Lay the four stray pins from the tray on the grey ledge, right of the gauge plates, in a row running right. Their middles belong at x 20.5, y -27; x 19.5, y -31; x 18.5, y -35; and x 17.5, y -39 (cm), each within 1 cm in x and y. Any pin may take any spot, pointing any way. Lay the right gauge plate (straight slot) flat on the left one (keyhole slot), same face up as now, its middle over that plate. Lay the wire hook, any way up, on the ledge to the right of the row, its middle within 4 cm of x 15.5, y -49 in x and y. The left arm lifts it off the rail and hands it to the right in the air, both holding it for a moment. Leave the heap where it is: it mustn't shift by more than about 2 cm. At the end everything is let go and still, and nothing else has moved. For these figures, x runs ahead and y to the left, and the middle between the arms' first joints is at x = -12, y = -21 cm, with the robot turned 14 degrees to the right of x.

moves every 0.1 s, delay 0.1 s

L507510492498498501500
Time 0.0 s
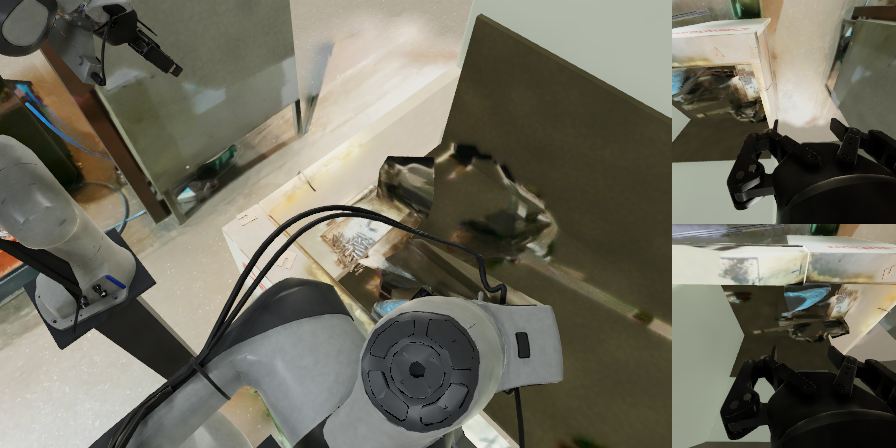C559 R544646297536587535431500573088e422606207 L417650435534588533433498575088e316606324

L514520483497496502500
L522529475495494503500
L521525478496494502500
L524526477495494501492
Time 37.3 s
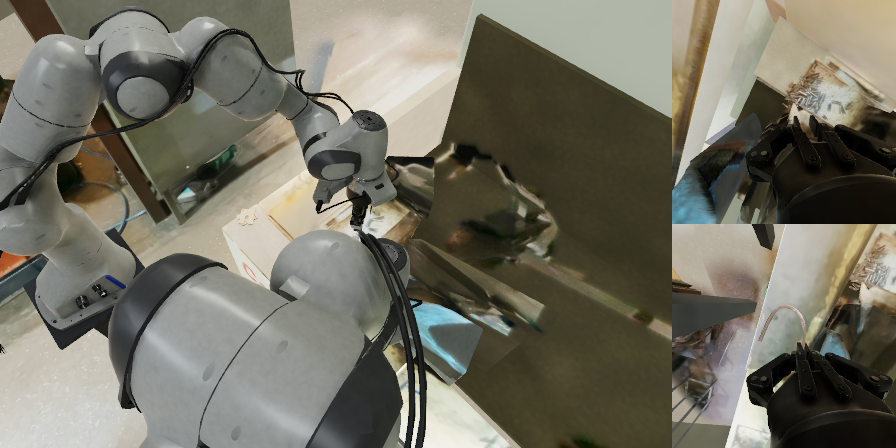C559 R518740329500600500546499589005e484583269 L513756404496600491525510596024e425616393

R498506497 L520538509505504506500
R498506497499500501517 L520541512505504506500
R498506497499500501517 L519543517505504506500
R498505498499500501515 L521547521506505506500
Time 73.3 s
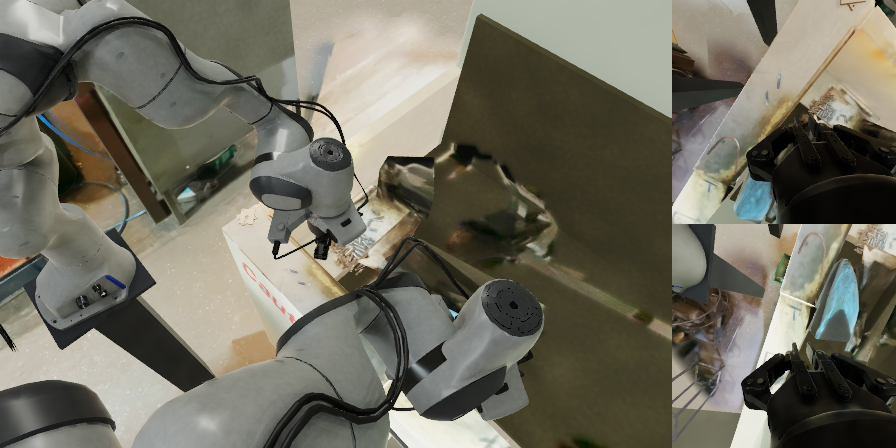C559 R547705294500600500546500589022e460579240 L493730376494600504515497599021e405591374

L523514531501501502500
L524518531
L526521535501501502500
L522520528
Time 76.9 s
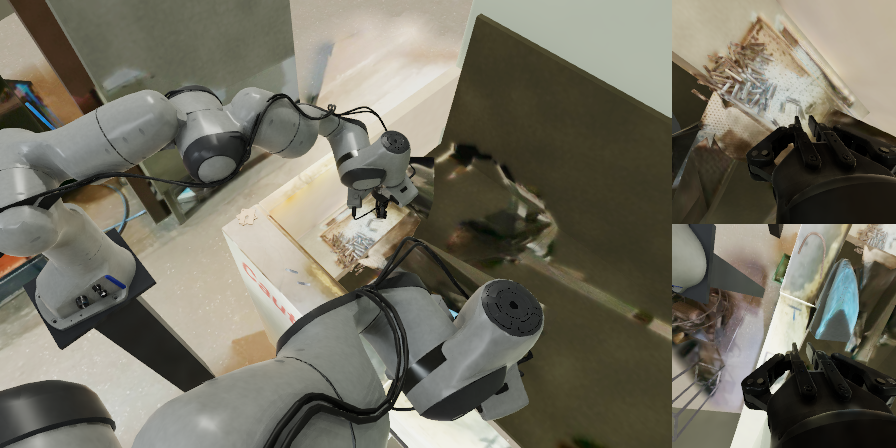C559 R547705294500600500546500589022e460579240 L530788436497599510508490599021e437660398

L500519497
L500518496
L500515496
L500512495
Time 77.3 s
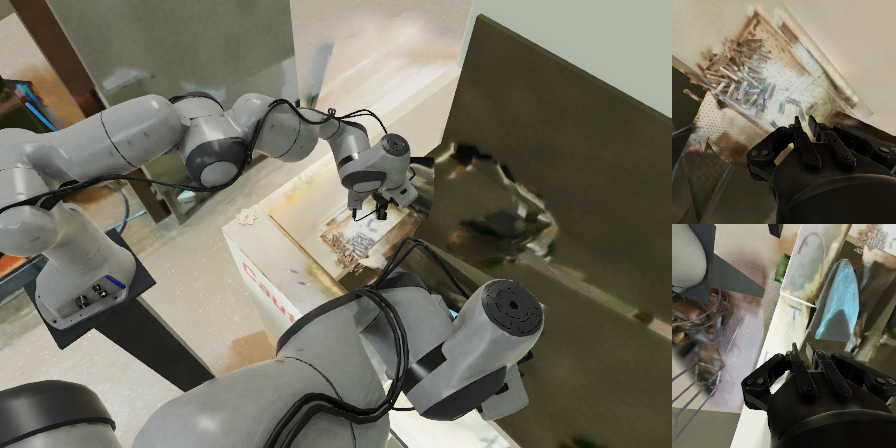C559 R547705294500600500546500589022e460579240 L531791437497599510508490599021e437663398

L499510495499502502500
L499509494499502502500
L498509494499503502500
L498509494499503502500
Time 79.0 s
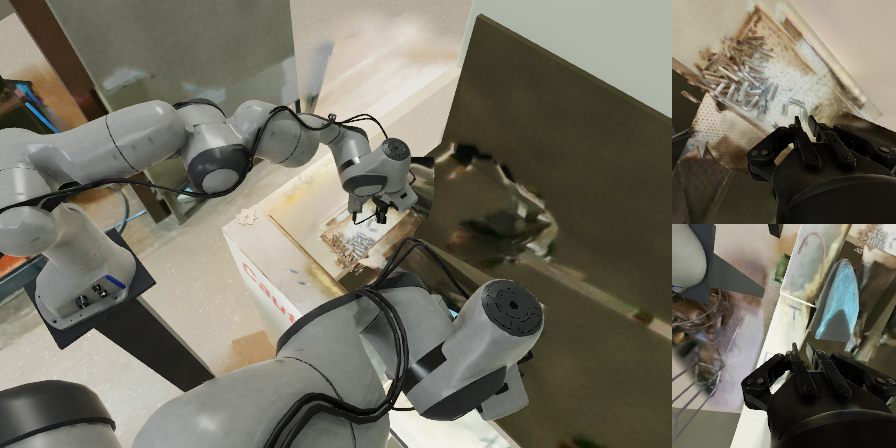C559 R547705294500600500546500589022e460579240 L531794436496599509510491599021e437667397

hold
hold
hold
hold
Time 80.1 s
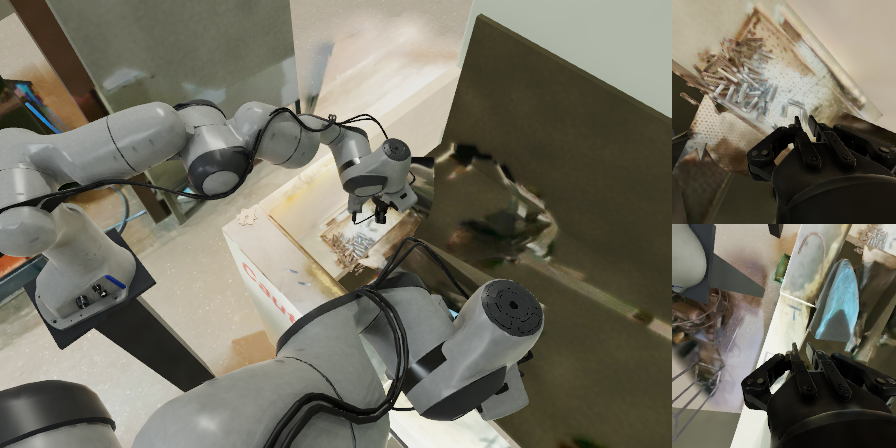C559 R547705294500600500546500589022e460579240 L530795436495599509510491599021e437668396

L501510502
L502510502
L502511502
L502509502
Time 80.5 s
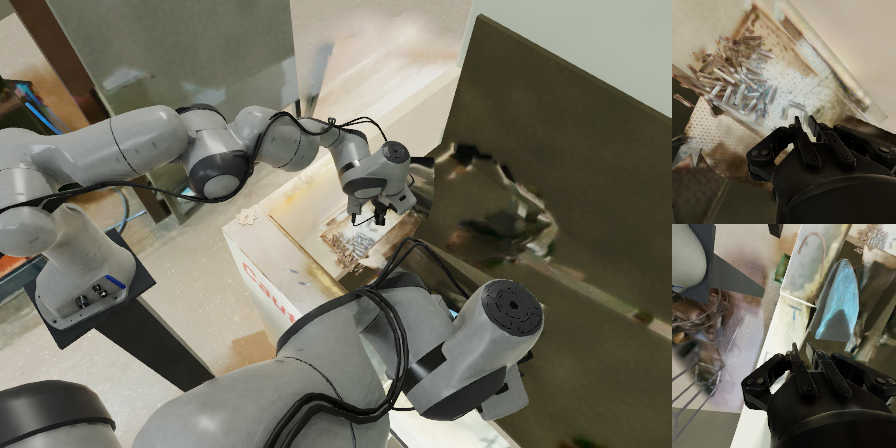C559 R547705294500600500546500589022e460579240 L530797436495599509510491599021e437670396

L502508501
L502507501
L502506501
L502506501
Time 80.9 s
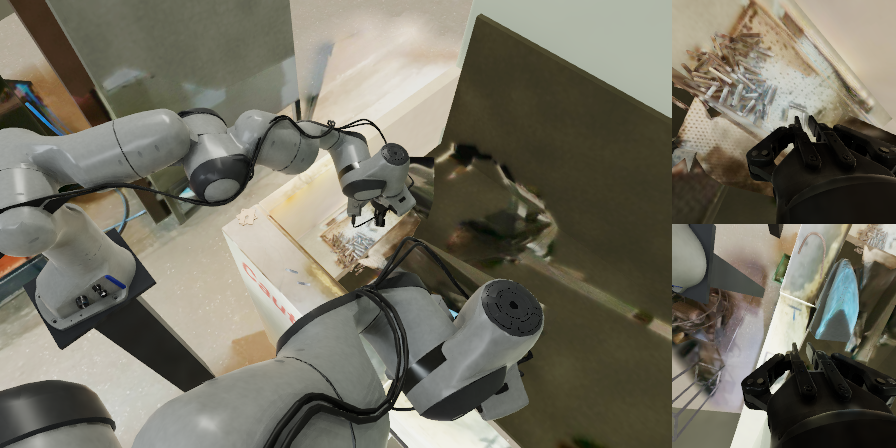C559 R547705294500600500546500589022e460579240 L530799436495599509510491599021e436673396

L502506501
L501507501
L501507501
L501508501
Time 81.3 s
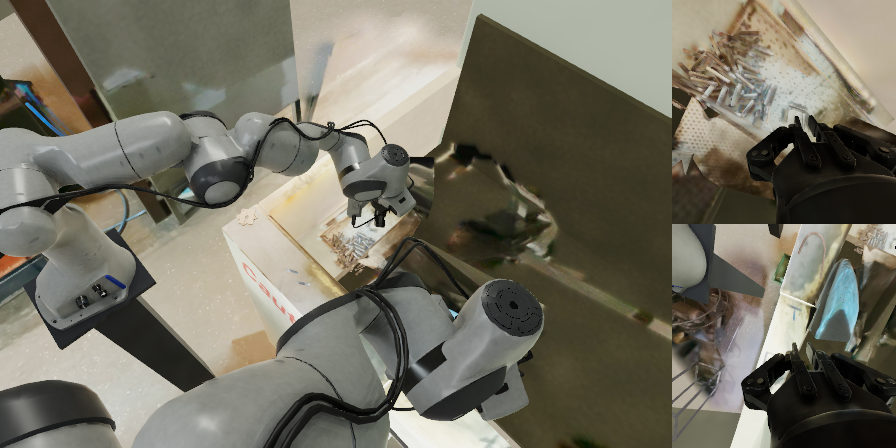C559 R547705294500600500546500589022e460579240 L530800436495599509510491599021e436675396

L501509501
L500500500
hold
hold
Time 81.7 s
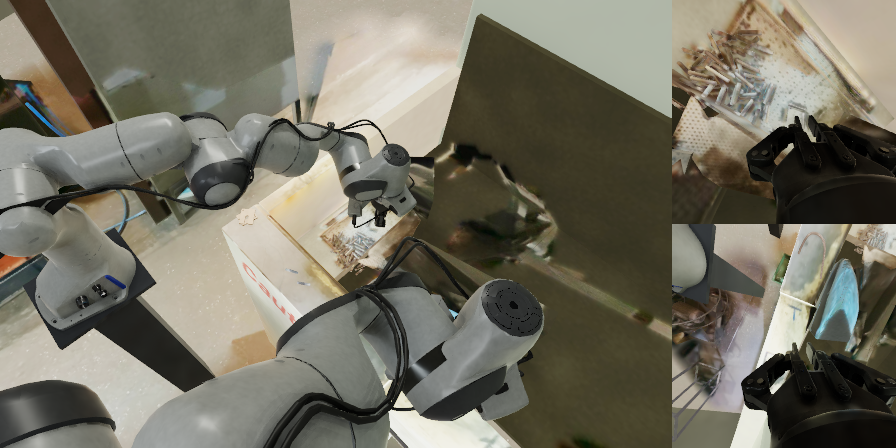C559 R547705294500600500546500589022e460579240 L530800437495599509510491599021e436675396

hold
L500501500500500500492
L500502500500500500492
L500502500500500500482
L500502500500500500488
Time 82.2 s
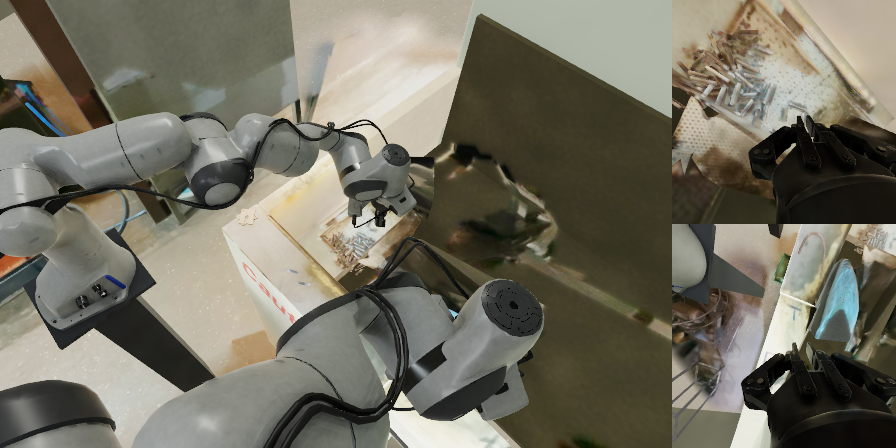C559 R547705294500600500546500589022e460579240 L530800437495599509510491599010e436675396

L499502500500500500491
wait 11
L499479496
L499457492
L492439481500499500496
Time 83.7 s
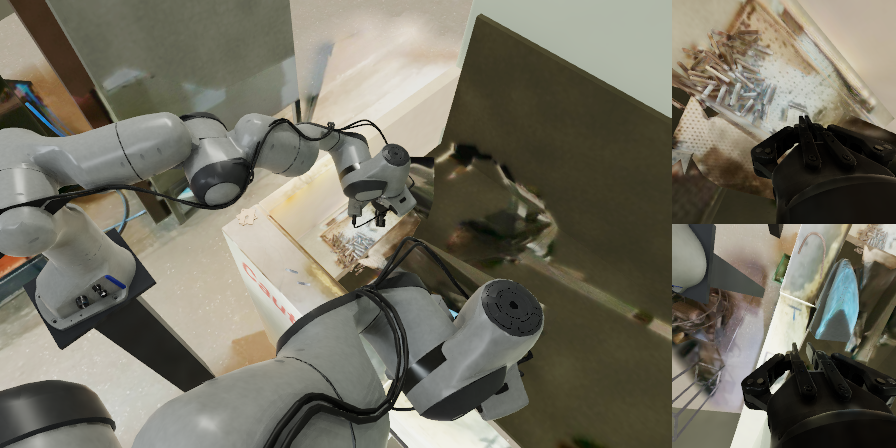C559 R547705294500600500546500589022e460579240 L530800436495599509511491599005e436673396

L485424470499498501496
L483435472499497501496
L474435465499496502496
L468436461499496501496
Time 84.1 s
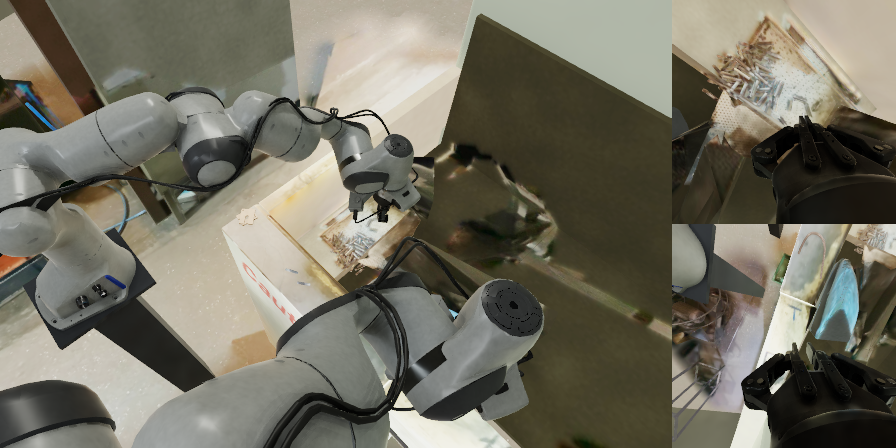C559 R547705294500600500546500589022e460579240 L531785432496600509510491599003e438656395

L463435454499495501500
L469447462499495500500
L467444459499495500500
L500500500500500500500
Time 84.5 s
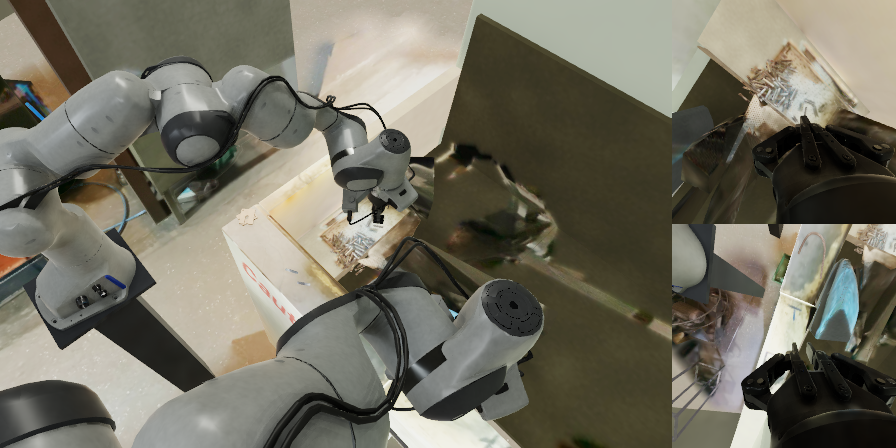C559 R547705294500600500546500589022e460579240 L524771421494600508507492599000e436638392

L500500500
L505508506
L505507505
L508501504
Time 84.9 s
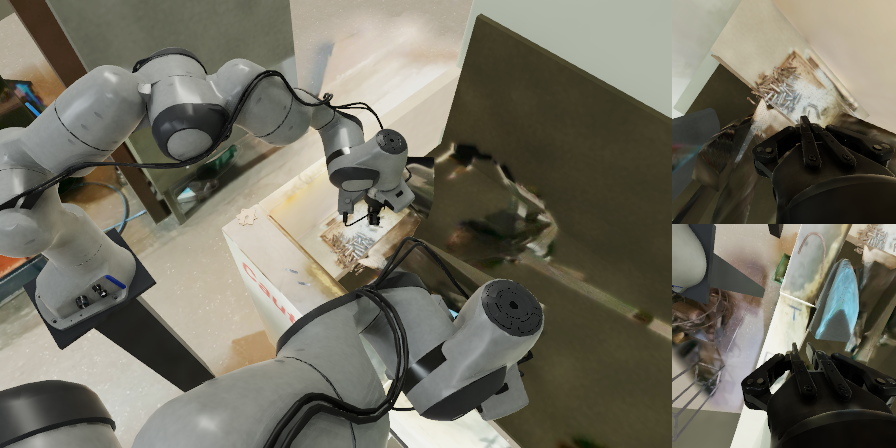C559 R547705294500600500546500589022e460579240 L522771420493599508507493599000e435634391

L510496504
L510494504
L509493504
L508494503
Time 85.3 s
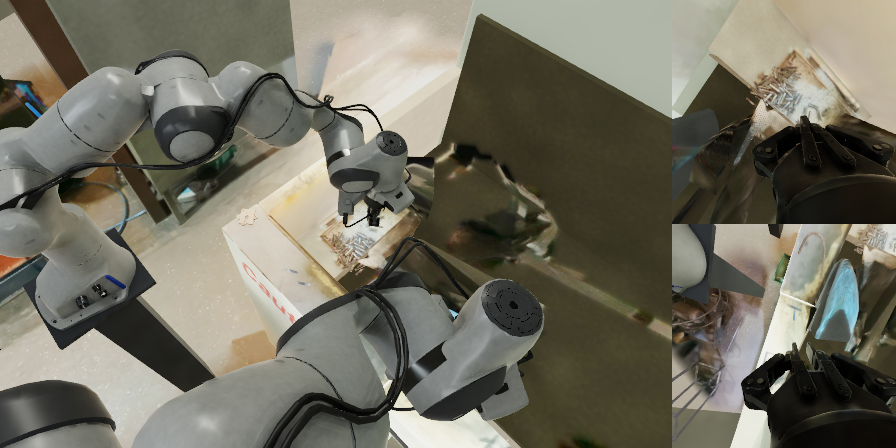C559 R547705294500600500546500589022e460579240 L522772420493599508507493599000e435636391

L508494503
L508495503
L513506511500503499514
L519517519499505499509
L523524524498506499506
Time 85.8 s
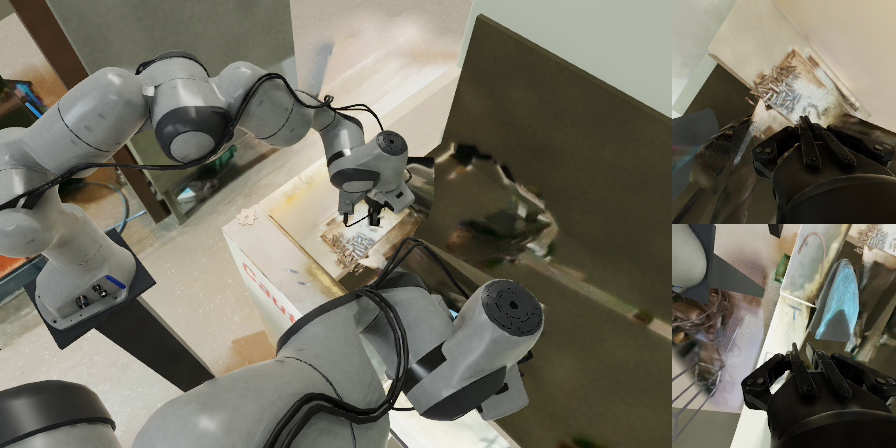C559 R547705294500600500546500589022e460579240 L524773421494599508509493599013e436639392

L524531527498507499506
L524532525497507499509
L524529521497506499506
L523523516497505499500
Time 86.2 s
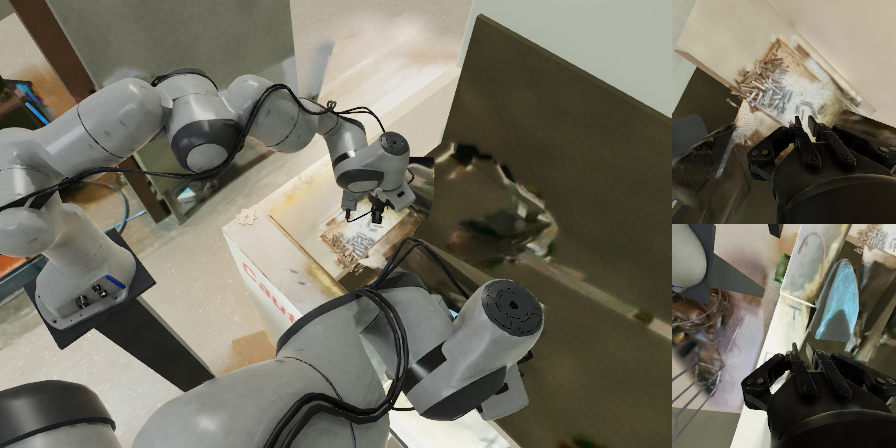C559 R547705294500600500546500589022e460579240 L527783428494600507516494599019e437650395

L521518511498503499500
L518514507
L515510504
L512507503
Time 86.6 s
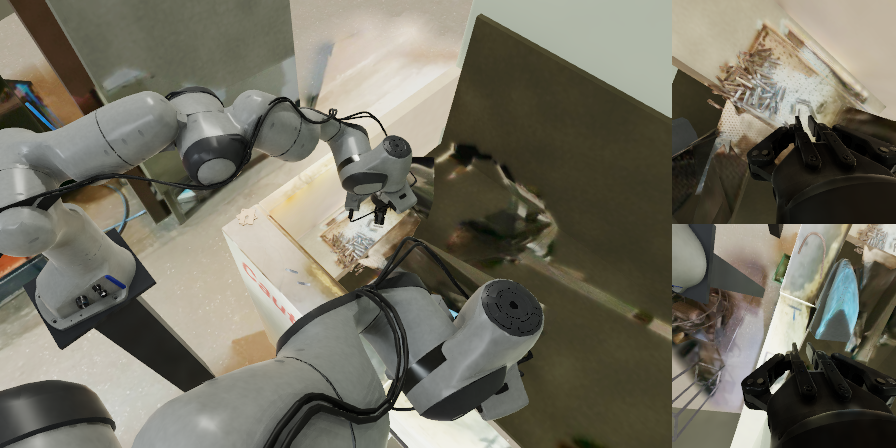C559 R547705294500600500546500589022e460579240 L530790431495600507518494598019e437660396

L511505502
L510504502498501500500
L509504502
L509504502
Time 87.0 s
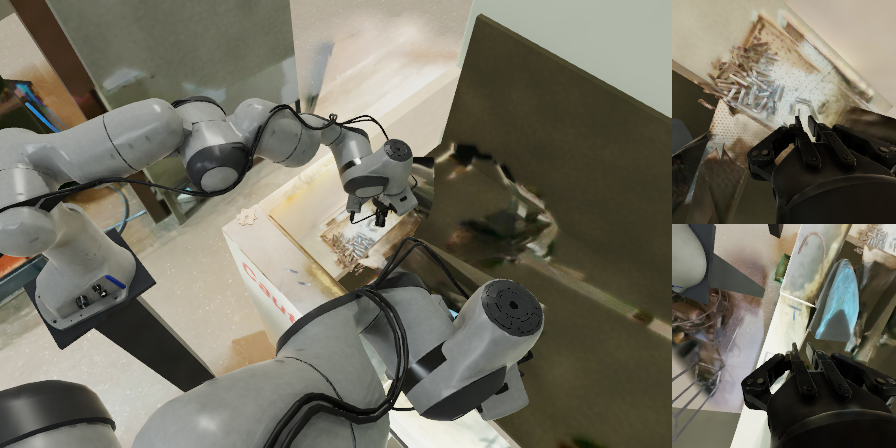C559 R547705294500600500546500589022e460579240 L530793432494600507519495598019e437666396

L509501501
L508498501
L508496500
L507494500
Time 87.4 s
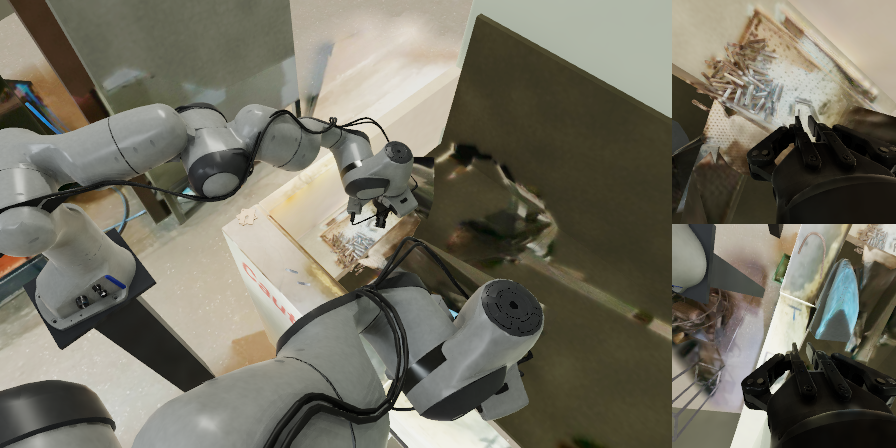C559 R547705294500600500546500589022e460579240 L531795432495600507519494598019e437669396

L506493499
L506493499
L506493499
L506493499
L505493499
L505493499
L505493499
L505493499
L505494499
L505493499
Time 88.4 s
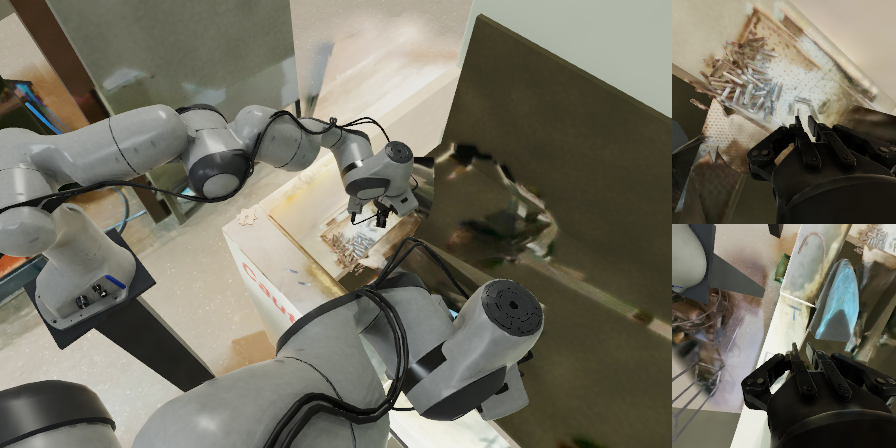C559 R547705294500600500546500589022e460579240 L531795432495600507519494598019e437669396

L505494499
L504495500
L503496500
L503497500
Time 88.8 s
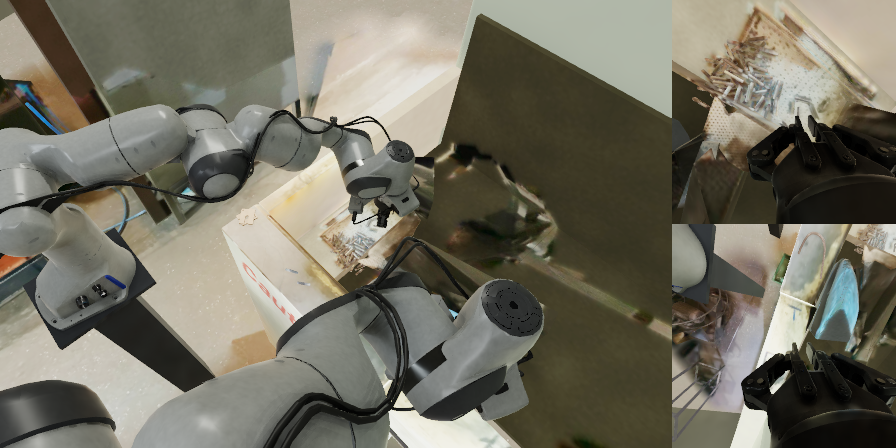C559 R547705294500600500546500589022e460579240 L532795432495600506519495598019e437669396

L503497500
L503497500
L503496500
L503496500
L503496500
L502497500
L502498500
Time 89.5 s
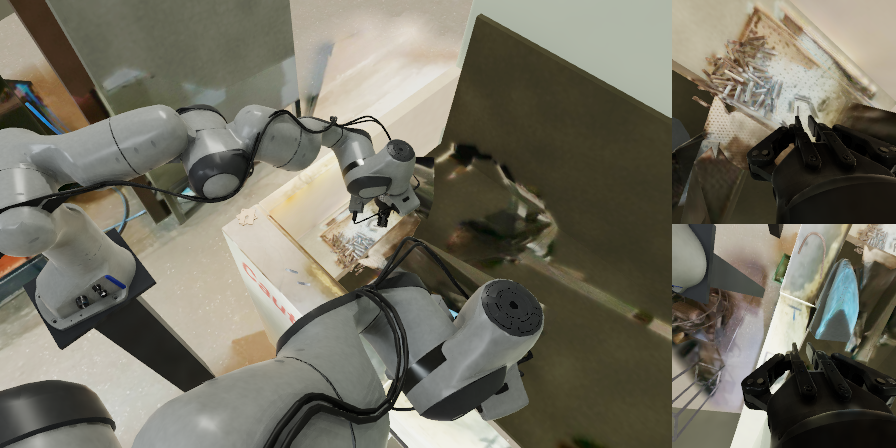C559 R547705294500600500546500589022e460579240 L532794432495600506519495598019e437670396

L501498500
hold
hold
hold
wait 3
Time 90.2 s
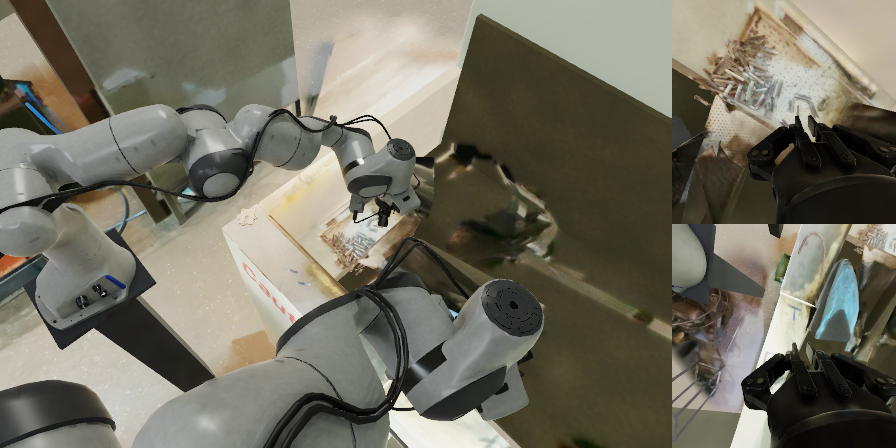C559 R547705294500600500546500589022e460579240 L532794432495600505519496598019e437670396

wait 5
L500503500
L500506500
L501507501
L501510501
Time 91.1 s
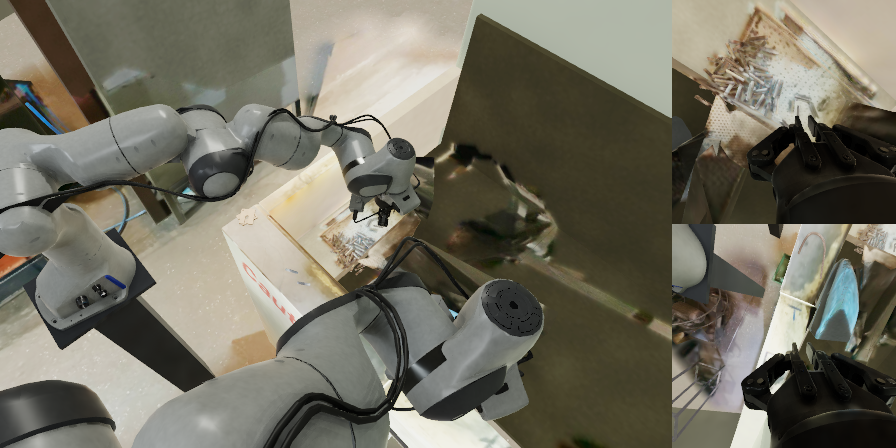C559 R547705294500600500546500589022e460579240 L532794432495600505519496598019e437671396

L502511501
L502510500
L502511500
L502511500
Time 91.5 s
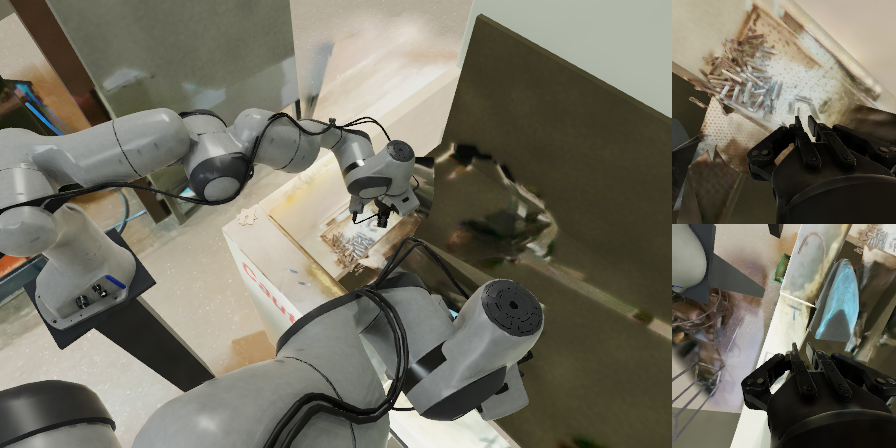C559 R547705294500600500546500589022e460579240 L532797432494600505519496598019e436674396

L503508500
L503507500
L503506500
L503506499
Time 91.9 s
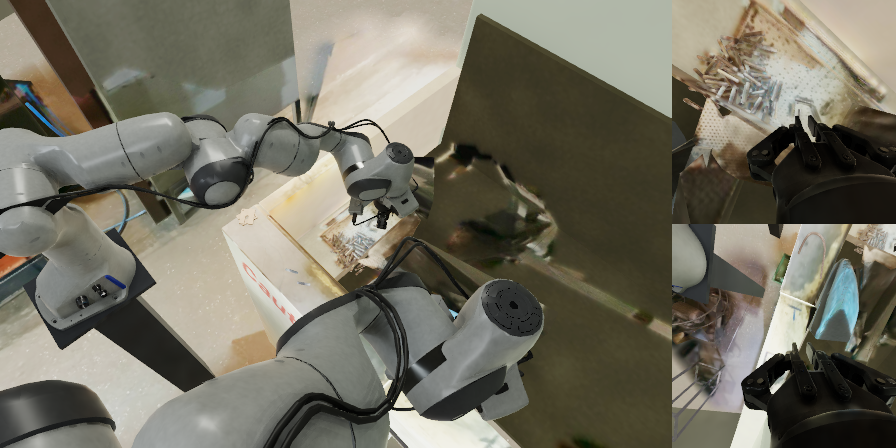C559 R547705294500600500546500589022e460579240 L532799433494600505519496598019e436677396

L503506499
L502506499
L502508499
L501509498
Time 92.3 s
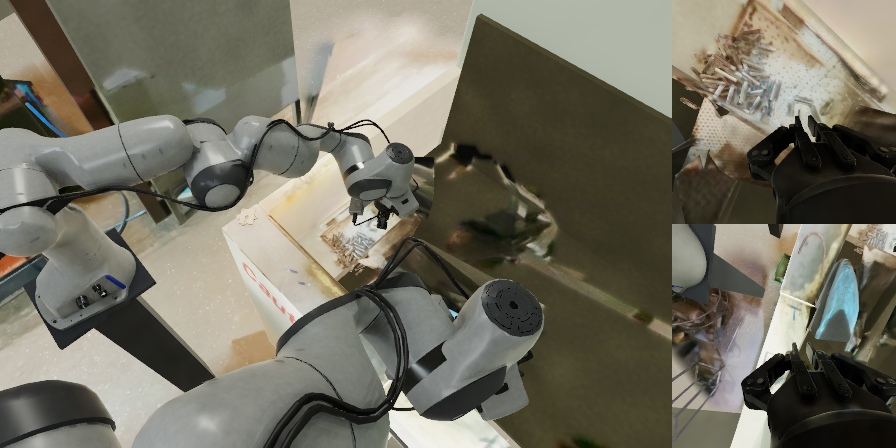C559 R547705294500600500546500589022e460579240 L532799433494600505519496598019e435678395

L501509498
L502508498
L502510498
L500500500500500500500
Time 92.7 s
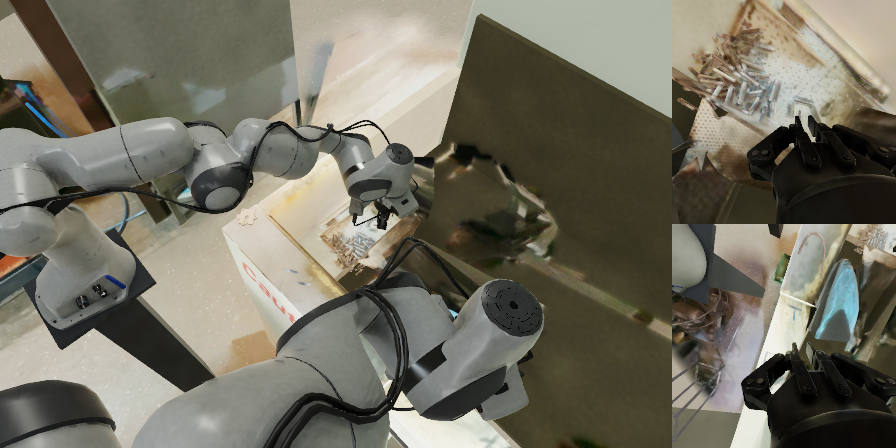C559 R547705294500600500546500589022e460579240 L532800433494600504519497598019e435680395

hold
hold
hold
L500500500500500500481
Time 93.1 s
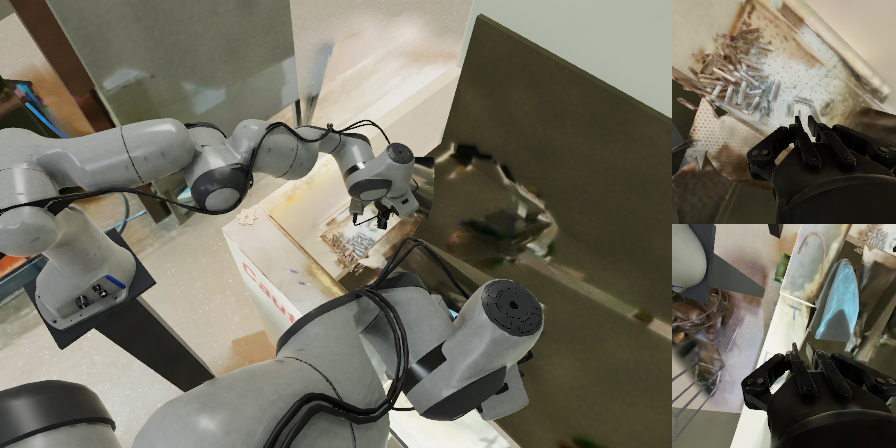C559 R547705294500600500546500589022e460579240 L532800433494600504519497598019e435681395

L500500500500500500481
L500500500500500500485
L499500500500500500495
hold
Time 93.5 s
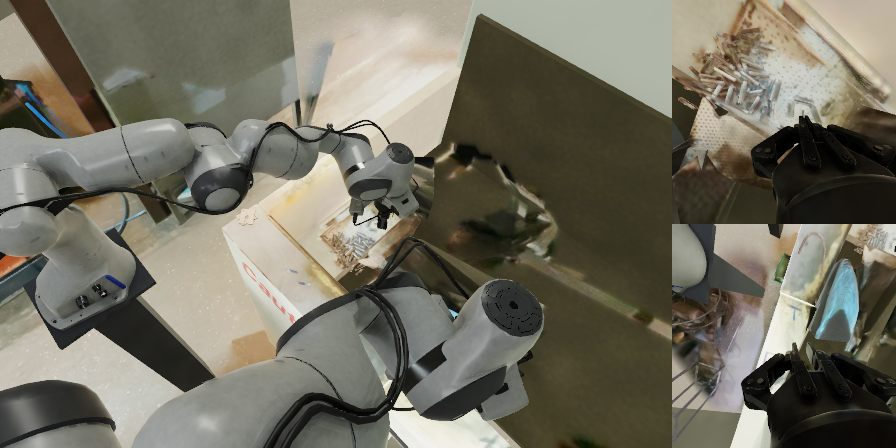C559 R547705294500600500546500589022e460579240 L532800433494600504519497598005e435680395

hold
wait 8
L499478497
L500456494
L493439483501499500496
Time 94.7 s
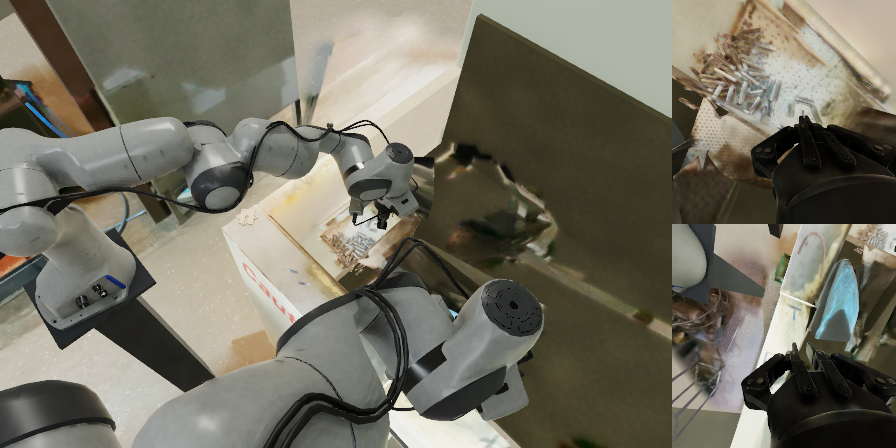C559 R547705294500600500546500589022e460579240 L533799432495600504519497598005e436674396

L485427473500497501496
L474426463500495502496
L459433452499495505496
L456461456499496506496
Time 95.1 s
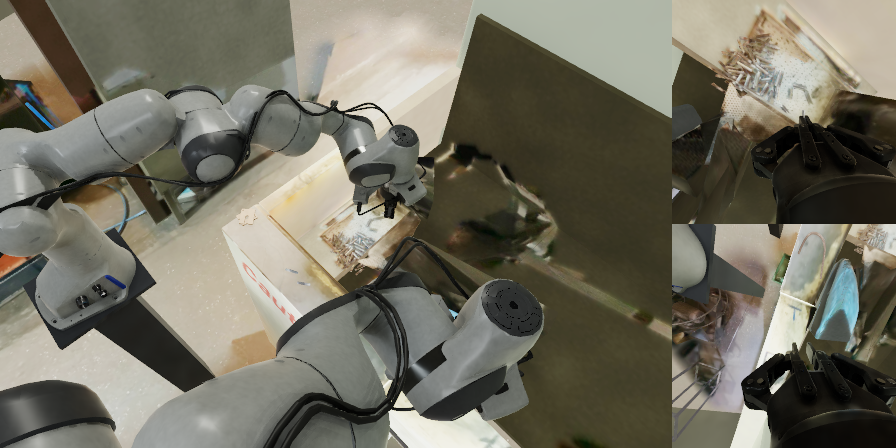C559 R547705294500600500546500589022e460579240 L535776428499600505517495598005e437653396

L452468451499495506496
L459465452499493503496
L465453451500492500496
L468443448500491499496
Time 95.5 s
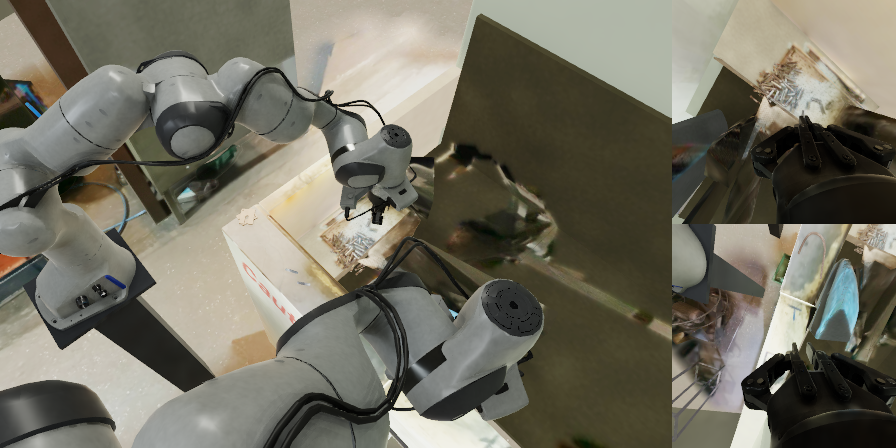C559 R547705294500600500546500589022e460579240 L524769417493600503514498599005e434634393

L469437447501491499496
L468436446501490499496
L469437446501490499496
L470438447501490499496
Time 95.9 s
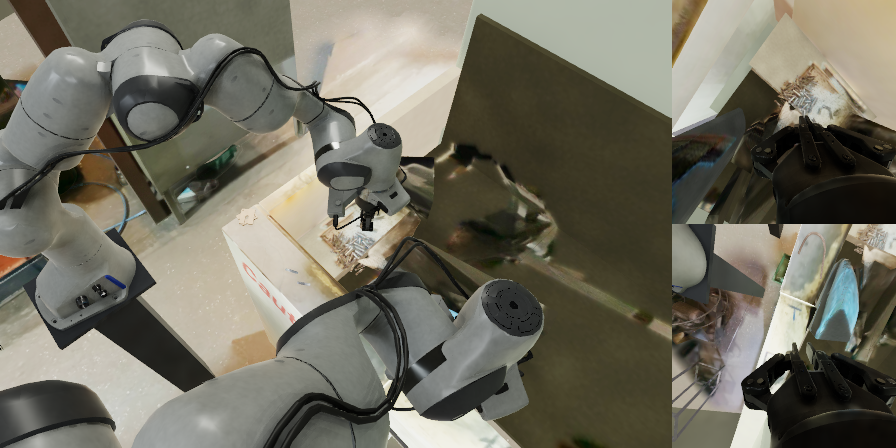C559 R547705294500600500546500589022e460579240 L515754403493600502506499600005e428616387

L470443446500490499496
L470446444500490498496
L472457446500491499496
L475466449501492499496
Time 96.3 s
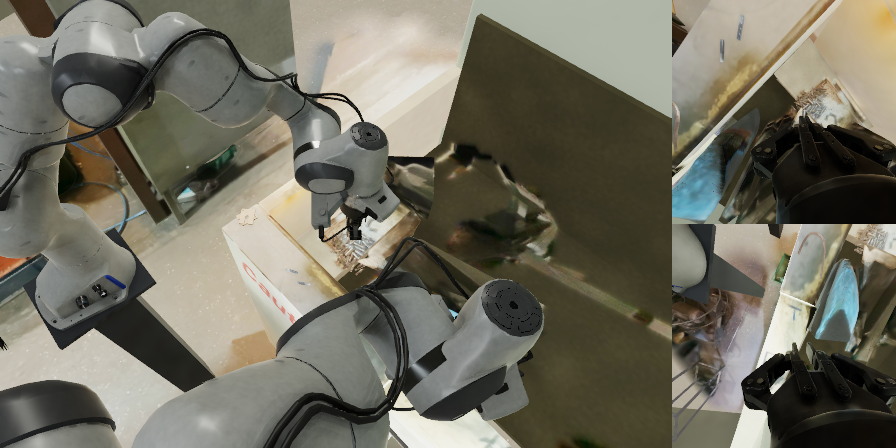C559 R547705294500600500546500589022e460579240 L506740388493600500497500600005e418602379

L479474452501493499496
L482482452501493498496
L484488452501493498496
L486491452501493497496
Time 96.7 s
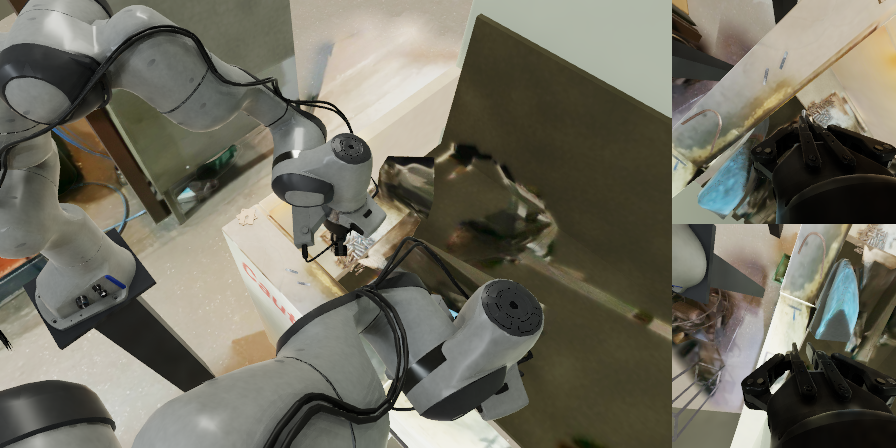C559 R547705294500600500546500589022e460579240 L497734375491600500491499600005e410595374

L487494451500494497496
L489495452500494497496
L492496455500495497496
L497495464501495497496
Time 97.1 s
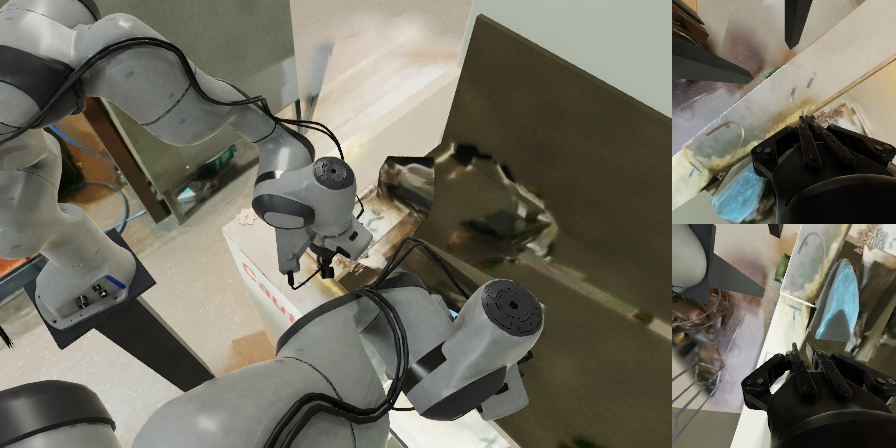C559 R547705294500600500546500589022e460579240 L489735362491600499485499599005e407592370

L501500472501496497496
L505503478500497497496
L507506482500498497496
L510507484500498497496
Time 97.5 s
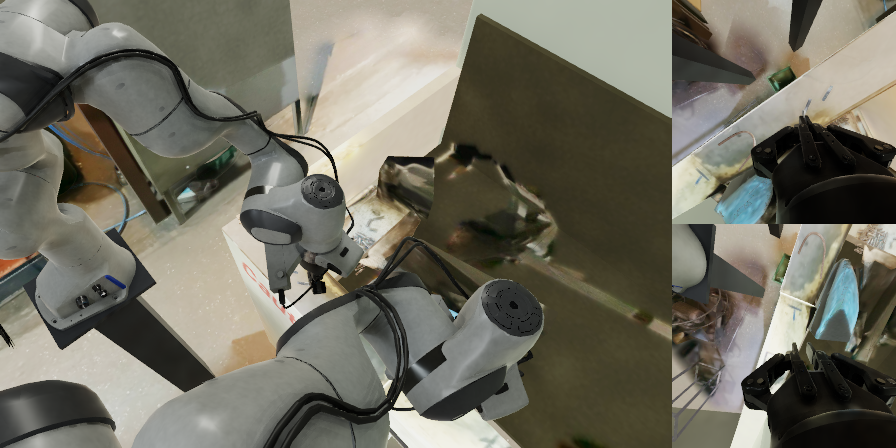C559 R547705294500600500546500589022e460579240 L485737356491600499483499598005e406591367

L512507484500499497496
L514505484500499497496
L515506486500499497496
L516507487500499497496
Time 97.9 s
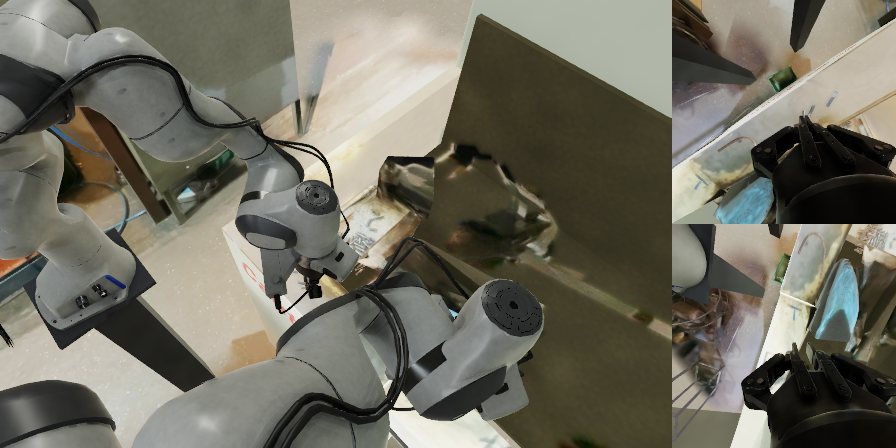C559 R547705294500600500546500589022e460579240 L483739354491600499482499598005e407591367

L517508488500500497496
L517509489
L518507489
L518504490
